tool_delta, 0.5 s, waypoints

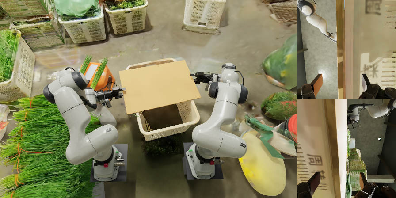R 356 1210 834, -100 0 8, 0 -100 0, 76. L -179 1208 698, 97 0 22, 0 100 0, 76. Camera 1205, 0 89 46, 100 0 0

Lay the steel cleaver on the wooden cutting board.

R501510456516501500499 L501482451489498508501
